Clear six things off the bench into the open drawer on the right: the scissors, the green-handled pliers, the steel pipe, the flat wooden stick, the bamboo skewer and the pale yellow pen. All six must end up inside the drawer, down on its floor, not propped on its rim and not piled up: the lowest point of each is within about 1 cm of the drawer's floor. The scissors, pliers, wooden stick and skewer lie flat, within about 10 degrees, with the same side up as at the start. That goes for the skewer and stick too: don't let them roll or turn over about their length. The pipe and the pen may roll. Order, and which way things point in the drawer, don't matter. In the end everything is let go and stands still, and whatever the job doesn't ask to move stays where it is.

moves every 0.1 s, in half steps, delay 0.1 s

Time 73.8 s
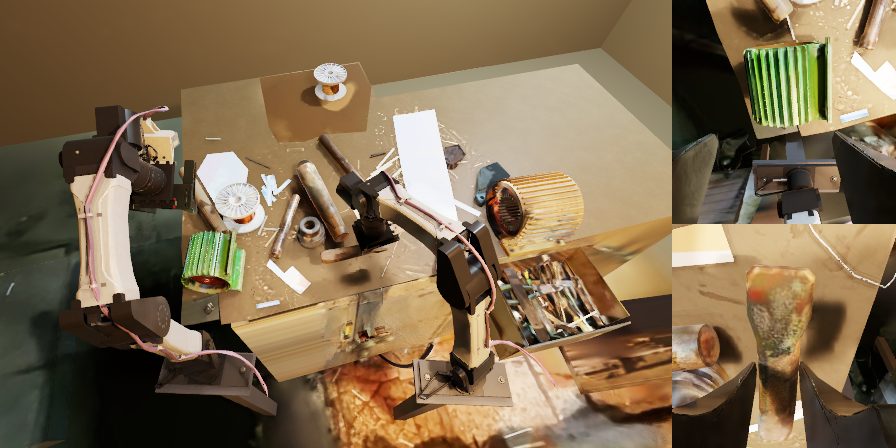C557 R519707366518597513529507404032 L410655363502589546600500496087

R588512466493498498490
R588516466491498498490
R588516466491498496490
R589518468491498498490
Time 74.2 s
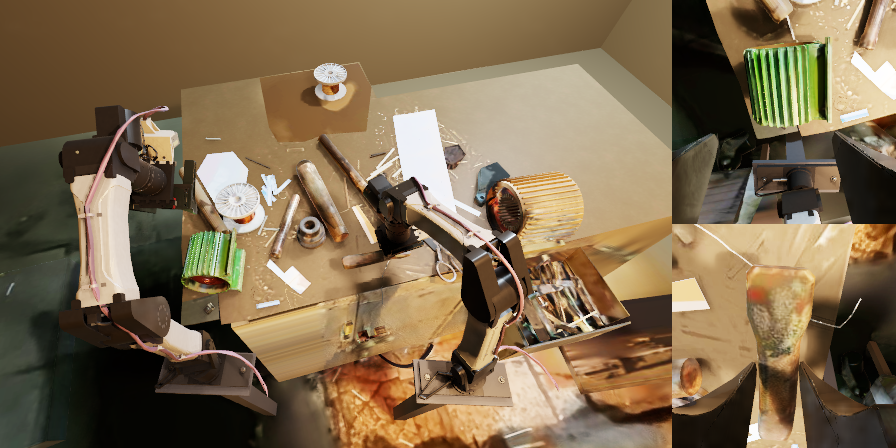C557 R533707361519597512528506404032 L410655363502589546600500496087

R586520466491498498490
R589518468491496498490
R587518468491496498490
R587520468491496498490
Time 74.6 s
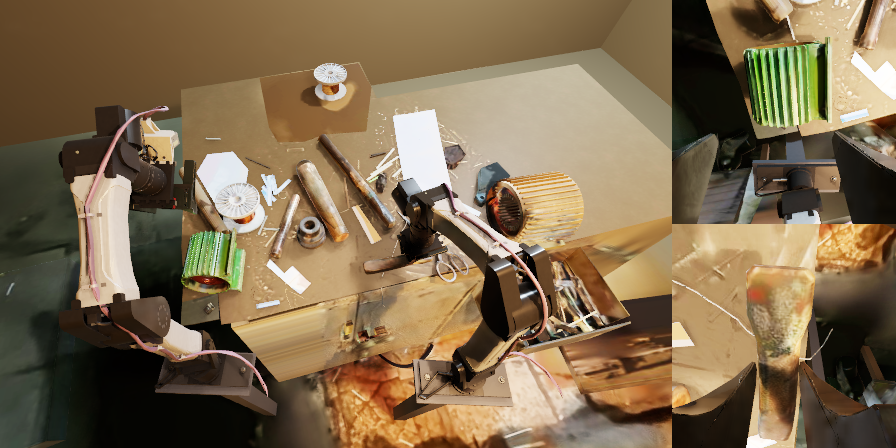C557 R548707358520597511527505404032 L410655363502589546600500496087

R587520468491496498490
R589522468491494498490
R587520470491494498490
R587522470492494500490
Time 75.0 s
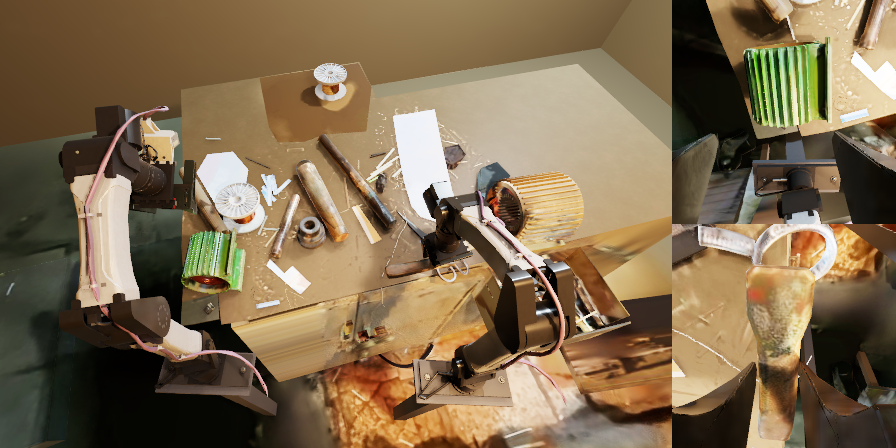C557 R562707355520597510526505404032 L410655363502589546600500496087

R585522471492494500490
R585522471492492500490
R583522471492492502490
R581524472492492502490
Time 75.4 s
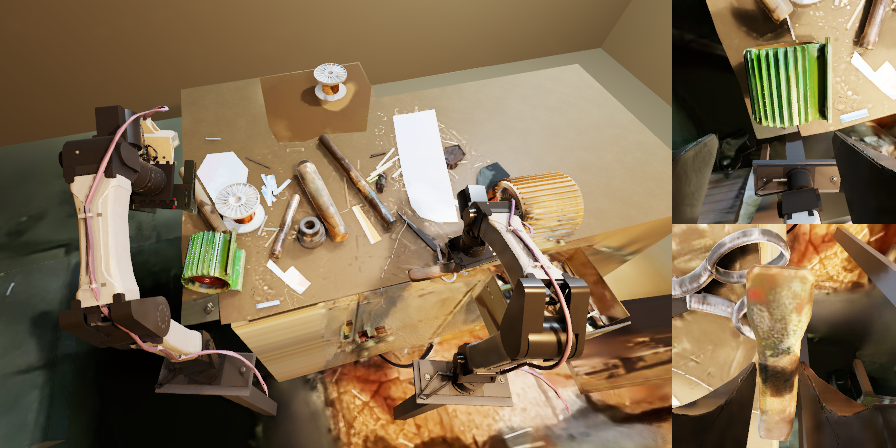C557 R578708352522597511526505403032 L410655363502589546600500496087

R580524472491492505490
R578526473491492505490
R578528475491492506490
R576532475491490506490
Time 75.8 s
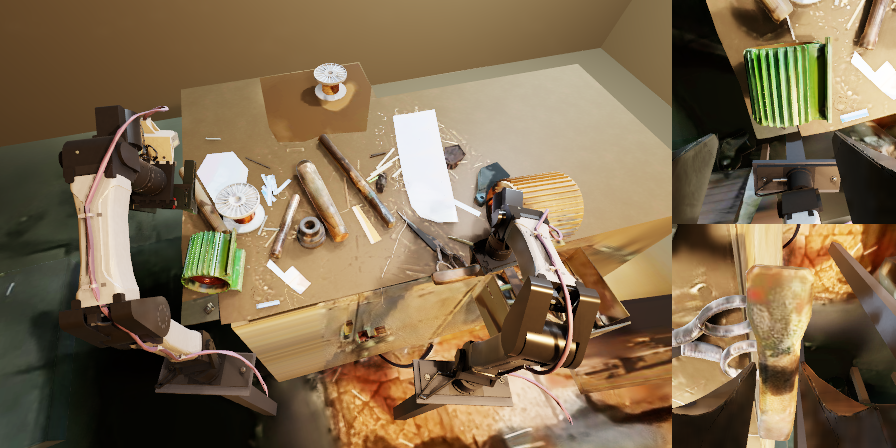C557 R593708350523597511525505403032 L410655363502589546600500496087

R574538476489490507490
R573542478490490509490
R574542482490492509490
R575538486494492508490
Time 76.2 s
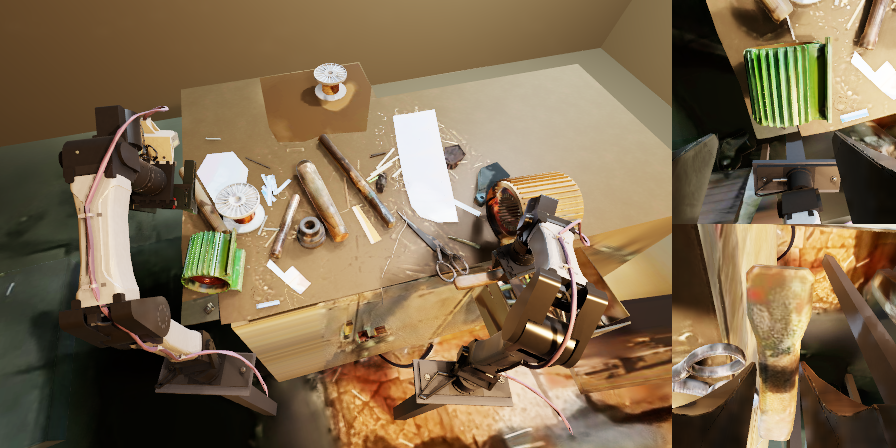C557 R607711347523597510526504403032 L410655363502589546600500496087

R579534493496492507490
R581532499498492507490
R582534503498494509490
R581538501500494508490
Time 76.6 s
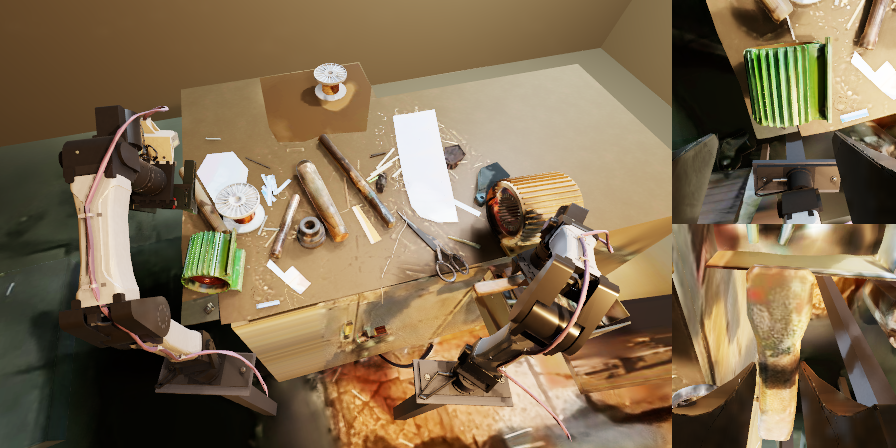C557 R619714345523597509526503404032 L410655363502589546600500496087

R582538503500494508490
R579540501500494508490
R580542505500494508490
R578546504502496508490
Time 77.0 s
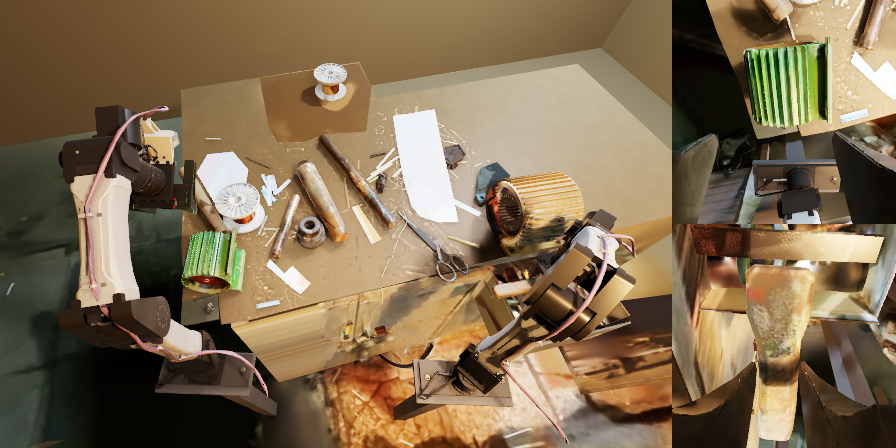C557 R635718345522597509527503404032 L410655363502589546600500496087

R578548506502496508490
R578550506502496508490
R578552506502496508490
R578554506502498508490
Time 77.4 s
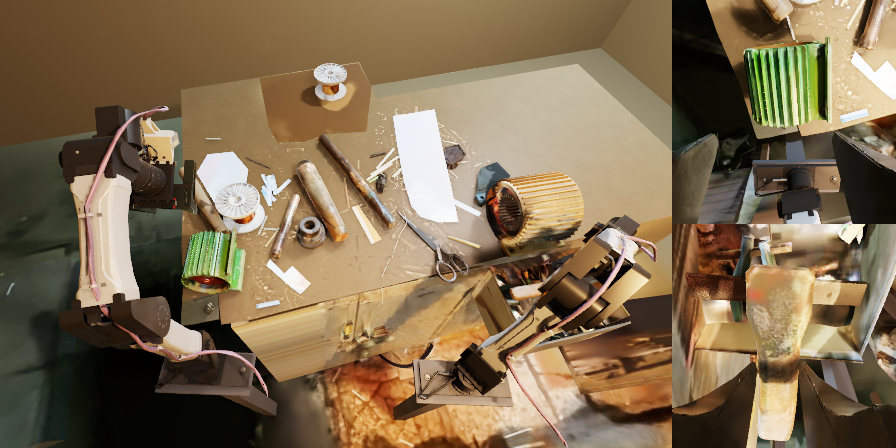C557 R649723345522597509527503404032 L410655363502589546600500496087

R578558504504498507490
R578558504504500507490
R576562504504500507490
R574564507503500505490
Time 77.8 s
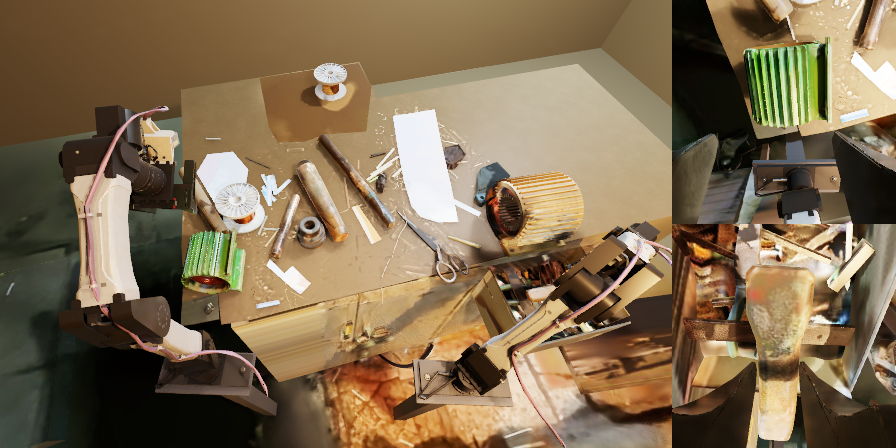C557 R663728346522597510527504404032 L410655363502589546600500496087

R570566506504500507490
R561578504502502508490
R557588503502502508490
R546596502503502510490
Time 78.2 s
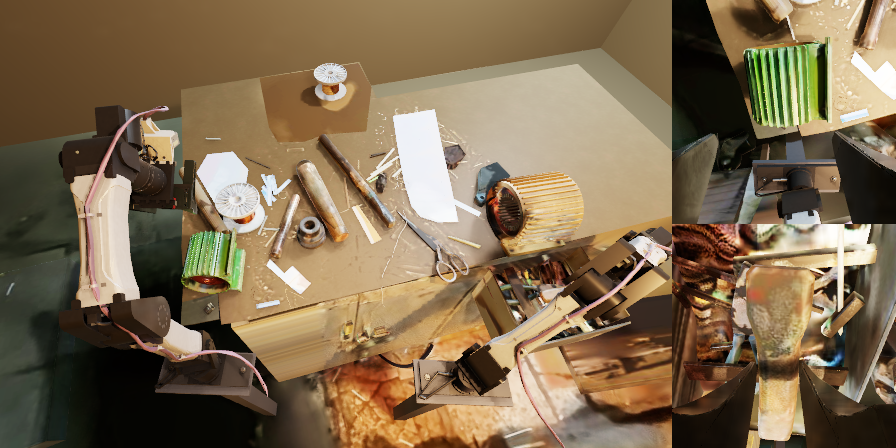C557 R676734348524596511526504404032 L410655363502589546600500496087

R538602502502502508490
R528600503502500508490
R519594501502500508490
R512584499502500508490
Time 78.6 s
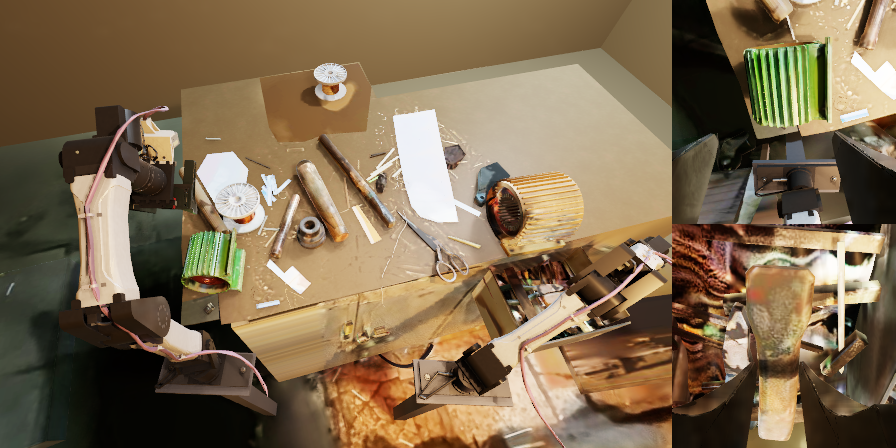C557 R683746349524597511526504404032 L410655363502589546600500496087

R507576496502502508490
R503568497502502508490
R501560496502502508490
R498556494502502508490
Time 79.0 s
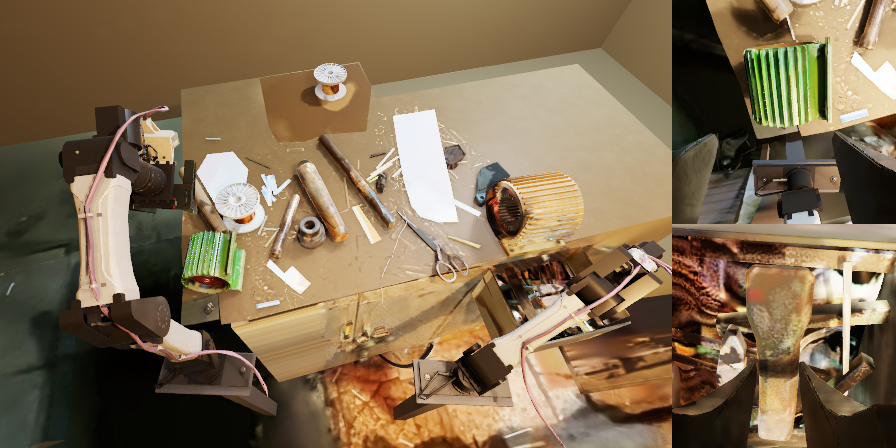C557 R685752349523597511526504404032 L410655363502589546600500496087

R498556494502502508490
R498556494502502508490
R496558493502502508490
R494558493502502508490
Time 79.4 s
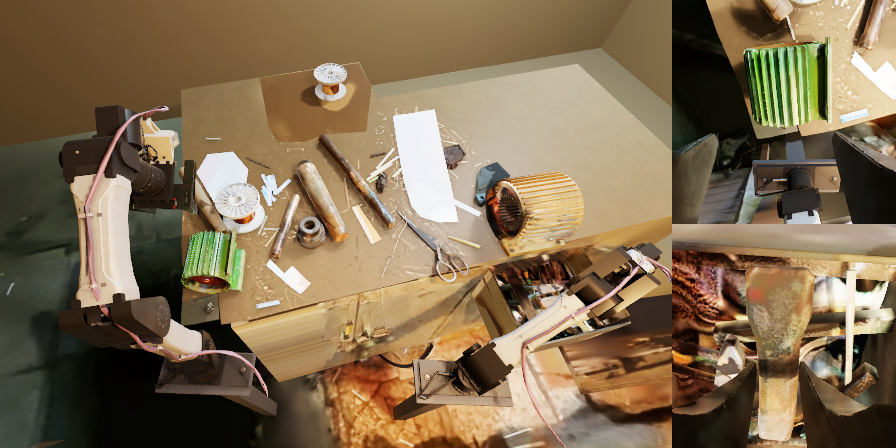C557 R685755350524597511526504404032 L410655363502589546600500496087

R494554493502502508490
R492550492501502510490
R492546492501502510490
R492542492503502510490
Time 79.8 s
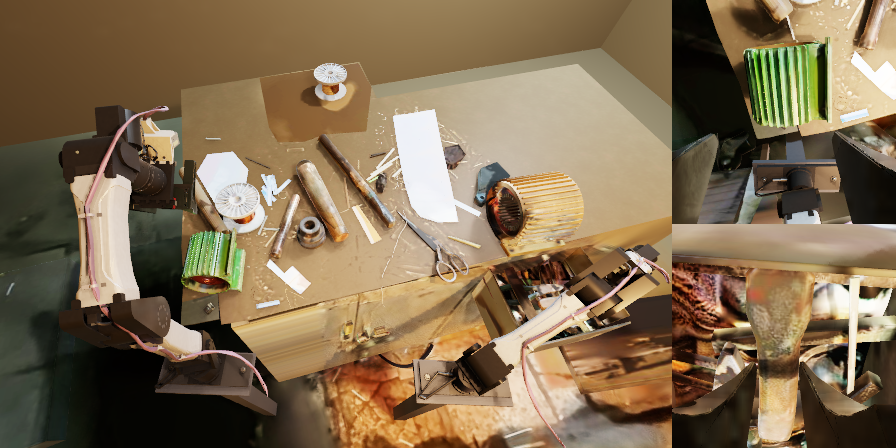C557 R686757350524596511526505404032 L410655363502589546600500496087

R489540491503502510490
R489540491501502510490
R489540489501502510490
R489534491500500508490
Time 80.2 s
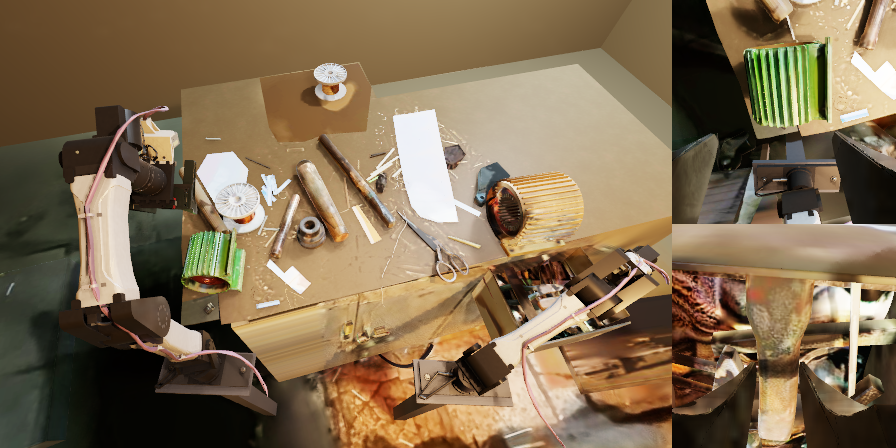C557 R686759350523597512526505404032 L410655363502589546600500496087

R492520494
R495512497
R495512497
R495512497
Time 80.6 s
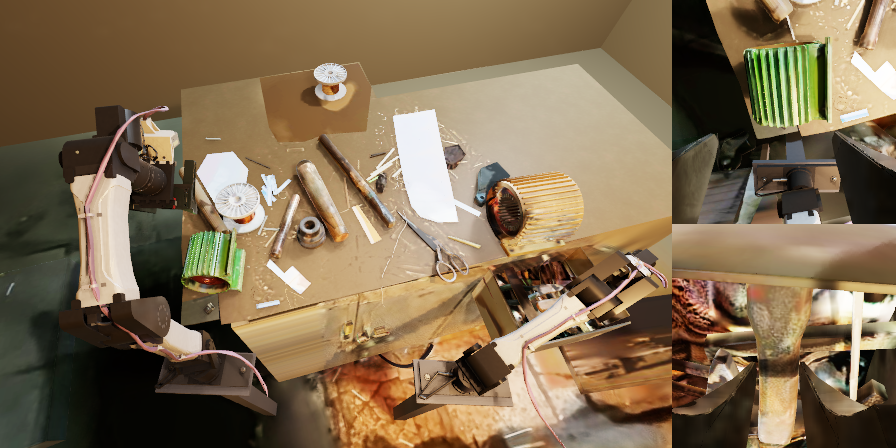C557 R685761349521597512525507404032 L410655363502589546600500496087

R495512497
R495512497
R495512497
R495510497
R495510497
R495510497
R495510497
R495510497499500502515
R493510498499500502515
R493510498498500501513
R502490501
